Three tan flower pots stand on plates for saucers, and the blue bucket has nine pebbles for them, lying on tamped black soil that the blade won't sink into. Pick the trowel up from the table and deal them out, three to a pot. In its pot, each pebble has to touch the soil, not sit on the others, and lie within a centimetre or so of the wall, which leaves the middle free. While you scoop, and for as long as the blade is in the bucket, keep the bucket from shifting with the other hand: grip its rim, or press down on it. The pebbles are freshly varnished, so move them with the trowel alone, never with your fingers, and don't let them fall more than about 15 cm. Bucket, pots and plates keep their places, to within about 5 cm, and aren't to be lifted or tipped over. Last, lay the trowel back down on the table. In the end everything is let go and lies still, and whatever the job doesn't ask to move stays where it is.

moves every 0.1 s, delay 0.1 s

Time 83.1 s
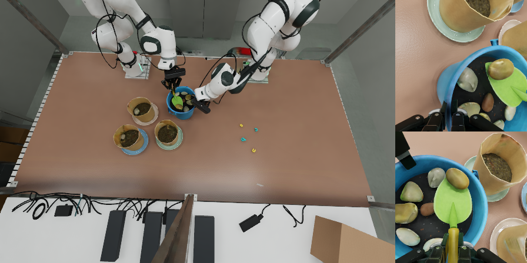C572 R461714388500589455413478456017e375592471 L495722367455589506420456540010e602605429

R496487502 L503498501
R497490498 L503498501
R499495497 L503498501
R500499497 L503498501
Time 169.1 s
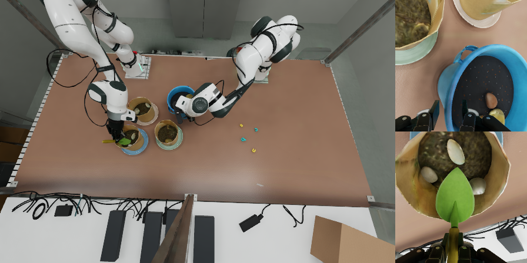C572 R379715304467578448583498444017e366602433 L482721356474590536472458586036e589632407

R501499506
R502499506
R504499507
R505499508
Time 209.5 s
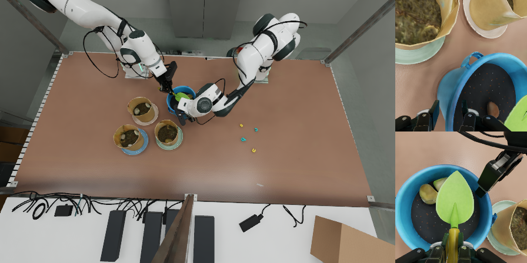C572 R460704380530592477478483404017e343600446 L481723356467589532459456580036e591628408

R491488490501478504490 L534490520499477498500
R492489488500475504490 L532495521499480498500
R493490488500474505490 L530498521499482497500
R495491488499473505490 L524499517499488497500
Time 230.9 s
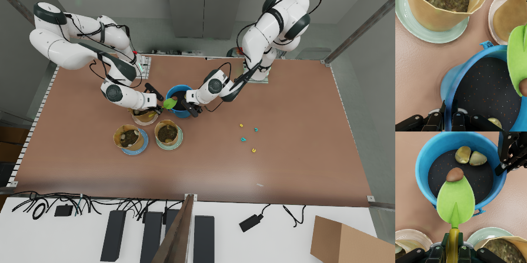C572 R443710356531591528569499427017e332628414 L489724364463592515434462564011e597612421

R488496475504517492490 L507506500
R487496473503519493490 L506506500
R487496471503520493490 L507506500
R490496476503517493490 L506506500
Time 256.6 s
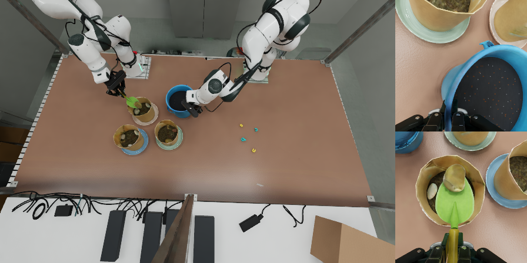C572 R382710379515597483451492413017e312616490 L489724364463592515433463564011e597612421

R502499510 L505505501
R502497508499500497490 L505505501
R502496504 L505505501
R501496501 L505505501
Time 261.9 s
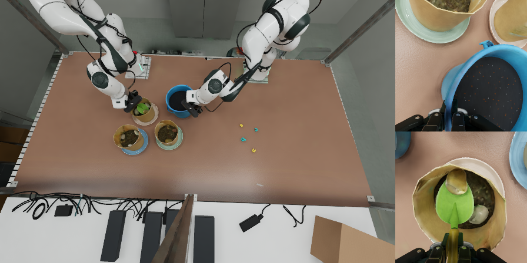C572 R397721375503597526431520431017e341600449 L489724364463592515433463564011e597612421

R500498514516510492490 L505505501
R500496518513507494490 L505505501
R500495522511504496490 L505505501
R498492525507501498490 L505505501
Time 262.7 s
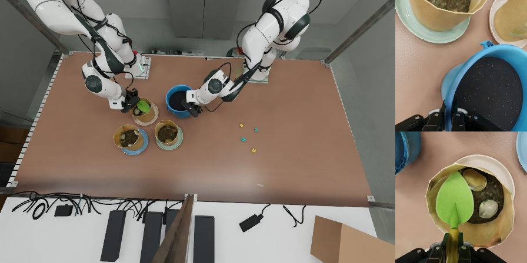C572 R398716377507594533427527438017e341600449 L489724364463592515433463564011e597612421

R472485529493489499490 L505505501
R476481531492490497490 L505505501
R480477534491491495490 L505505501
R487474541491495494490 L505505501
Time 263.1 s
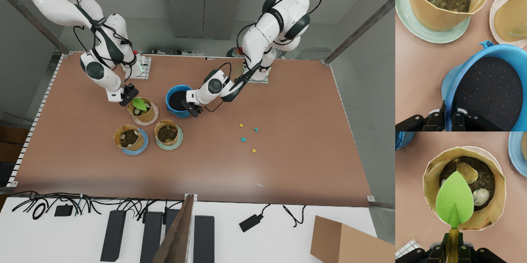C572 R392711380497597524433515428017e336599459 L489724364463592515433463564011e597612421

R493473547491498493490 L505505501
R498472553491501493490 L505505501
R501473556491503494490 L505505501
R501475554491504495490 L505505501
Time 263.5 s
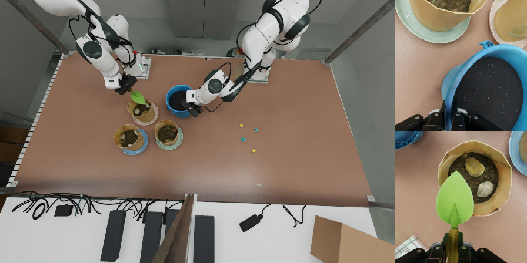C572 R393703390497599514434509425017e324604471 L489724364463592515433463564011e597612421

R500478550491505496490e449547550 L505505501
R496484540493504497490e457543539 L505505501
R494489531495503497490 L505505501
R492495522497501497490 L505505501
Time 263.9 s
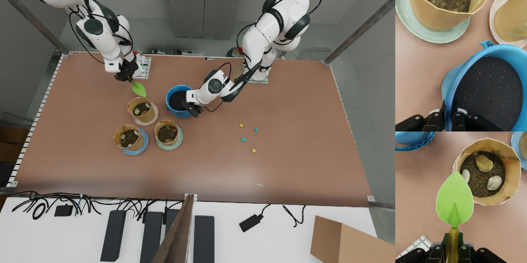C572 R396696401499600506431503428017e315611482 L489724364463592515433463564011e597612421

R490499515 L505505501
R489501511 L505505501
R488502509 L505505501
R488502509 L505505501
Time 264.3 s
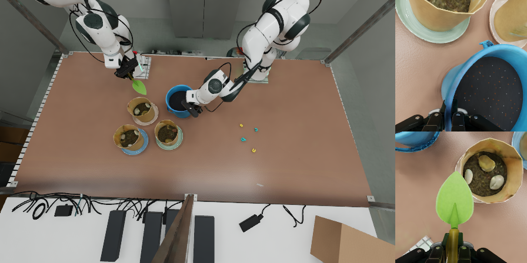C572 R396695403499600504431502428017e312615485 L489724364463592515433463564011e597612421

R490500508 L505505501
R494498506499500497490 L505505501
R498497503499500497490 L505505501
R501496501 L505505501
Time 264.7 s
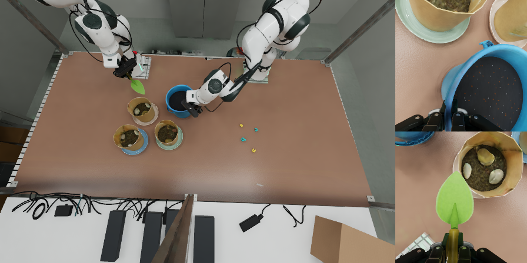C572 R393696405499600504430502428017e311617487 L489724364463592515433463564011e597612421

R502498500 L505505501
R502499499 L505505501
R501501498 L505505501
R501501498 L505505501
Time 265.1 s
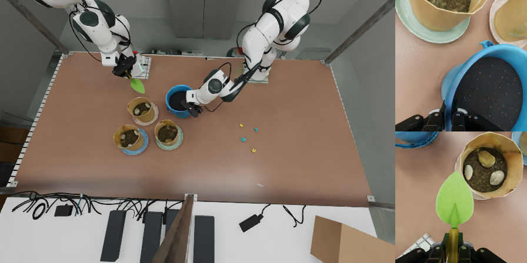C572 R394695406502600503430503428017e308619488 L489724364463592515433463564011e597612421

R501501498 L505505501
R501501498 L505505501
R501501498 L505505501
R501501498 L505505501
R501501498 L505505501
R501501498 L505505501
R501501498 L505505501
R500500498 L505505501
R500499498 L505505501
R501498497 L505505501
R501498497 L505505501
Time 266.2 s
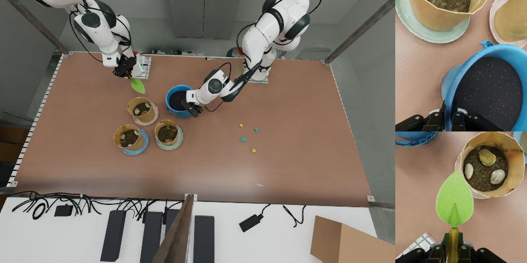C572 R393696406500600504431503428017e309618488 L489724364463592515433463564011e597612421

R501498498 L505505501
R501498499 L505505501
L505505501
L505505501
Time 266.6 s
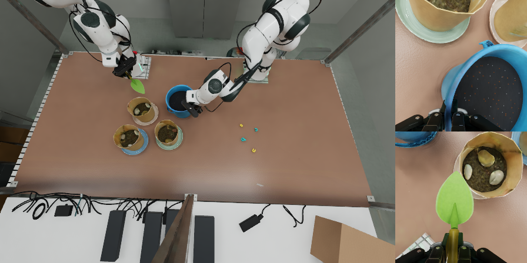C572 R393696405500600504430503428017e309618487 L489724364463592515433463564011e597612421

L505505501
L505505501
R501499497501501502490 L505505501
R501498494502502504490 L505505501
R503496485505504510490 L505505501
R503494478508506516490 L505505501
R504492470511508520490 L505505501
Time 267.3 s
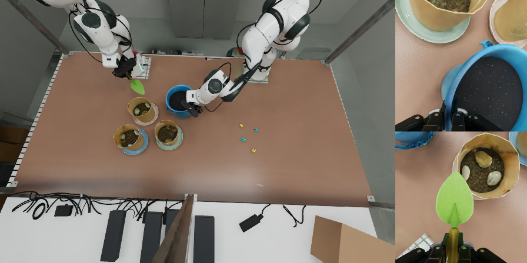C572 R394695403498600504429501430017e313615484 L489724364463592515433463564011e597612421

R505491464514509523490e585442438 L505505501
R506493460517509524490 L505505501
R505495458518509523490 L505505501
R505506462518507520490 L505505501
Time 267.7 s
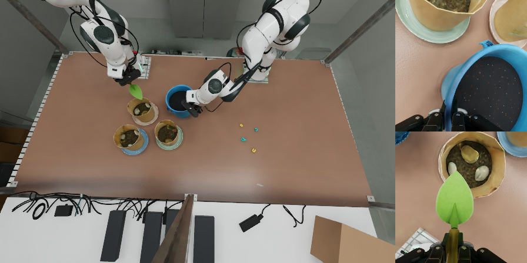C572 R395693393480597516424495435017e331601469 L489724364463592515433463564011e597612421

R504515467518504517490 L505505501
R503526475518502514490 L505505501
R501530481517501511490 L505505501
R499524488513501508490 L505505501
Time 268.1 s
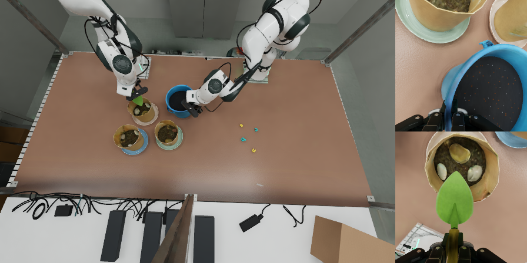C572 R398699384467589532422493438017e361594456 L489724364463592515433463564011e597612421

R498521491510500506490 L505505501
R498518495508501502490 L505505501
R498516498507501499490 L505505501
R496510499506502498490 L505505501
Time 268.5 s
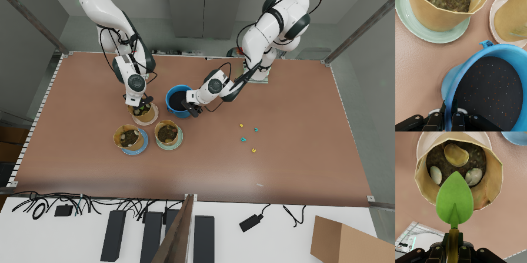C572 R399707381458583538423490437017e383596452 L489724364463592515433463564011e597612421

R495509500505502497490e514505497 L505505501
R495508501504502496490 L505505501
R496508501504502496490 L505505501
R497509503504501496490 L505505501
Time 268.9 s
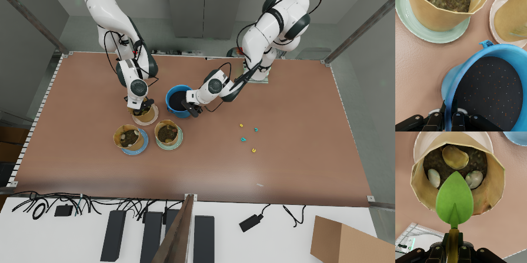C572 R398710380458582539423490437017e389598450 L489724364463592515433463564011e597612421

R497509504504501496490 L505505501
R497510504504501496490 L505505501
R496511504504501496490 L505505501
R496509505504502496490 L505505501
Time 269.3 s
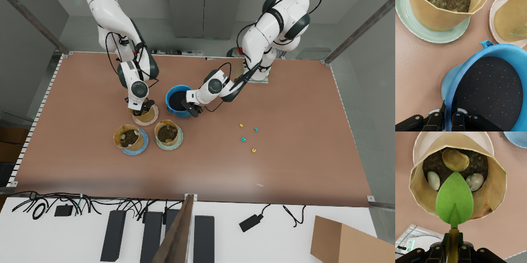C572 R399712380458582539423491437017e391599450 L489724364463592515433463564011e597612421

R495507505503502496490 L505505501
R495505505503502496490 L505505501
R495503505504502495490 L505505501
R495502506504502495490 L505505501
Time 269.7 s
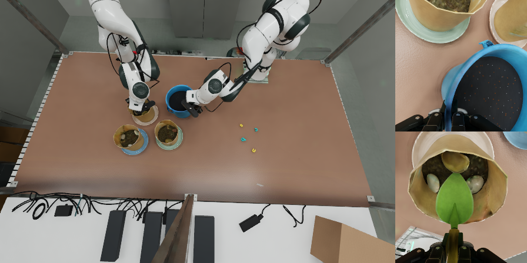C572 R399714379457582539423490437017e392599450 L489724364463592515433463564011e597612421

R495502506504502495490 L505505501
R494502506503501497490 L505505501
R496502506503501498490 L505505501
R499501505 L505505501
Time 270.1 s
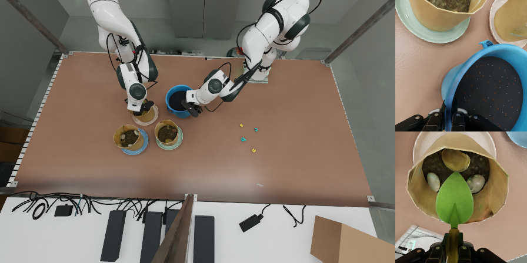C572 R398714380460582541422494437017e392599450 L489724364463592515433463564011e597612421

R501500504 L505505501
R501499502 L505505501
R501498501 L505505501
R501498501 L505505501
R501498501 L505505501
R501498501 L505505501
R501498501 L505505501
L505505501
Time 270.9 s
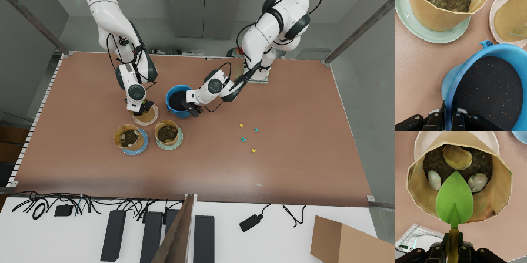C572 R397715381461582543422495437017e392599449 L489724364463592515433463564011e597612421

L505505501
L505505501
L505505501
L505505501
L505505501
L505505501
L505505501
L505505501
L505505501
L505505501
L505505501
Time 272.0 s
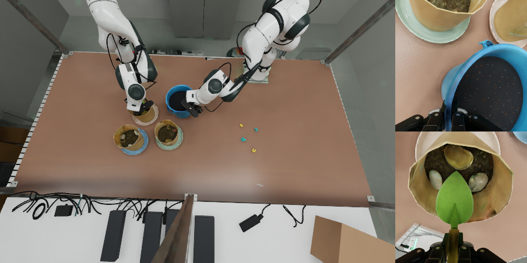C572 R398714381461582543422496437017e391599449 L489724364463592515433463564011e597612421

L505505501
L505505501
R500501498 L505505501
R501500497 L505505501
R502500494499501500490 L505505501
R504500491 L505505501
R505501489499503500490 L505505501
R506502488500503500490 L505505501
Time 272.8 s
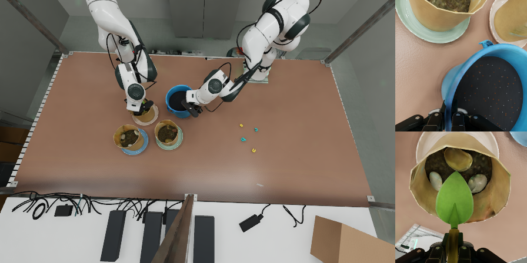C572 R398713380462582542422496438017e391599449 L489724364463592515433463564011e597612421

R507503487500503501490 L505505501
R506504485500503502490 L505505501
R506506485500502502490 L505505501
R505507486501502503490 L505505501
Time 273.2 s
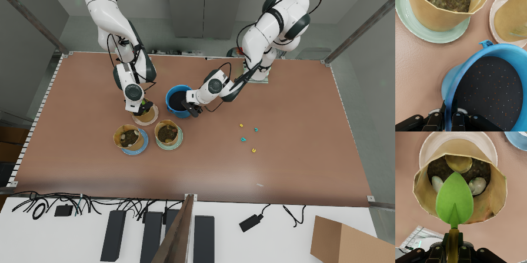C572 R400712378465583543420497440017e392599448 L489724364463592515433463564011e597612421

R503508489501501503490 L505505501
R502508490 L505505501
R501508491 L505505501
R501508492 L505505501
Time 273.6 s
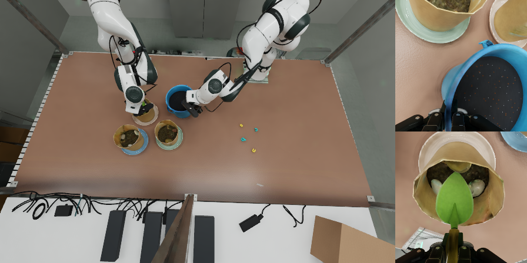C572 R401712376465583543419496442017e394601447 L489724364463592515433463564011e597612421

R501507493 L505505501
R501506494 L505505501
R498505497 L505505501
R496503501 L505505501
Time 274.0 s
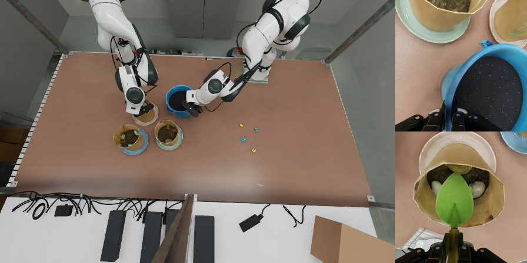C572 R401713376465583544419496441017e396601447 L489724364463592515433463564011e597612421

R493499507499499501490 L505505501
R492494511 L505505501
R488483518495499498490 L505505501
R485473524492499497490 L505505501
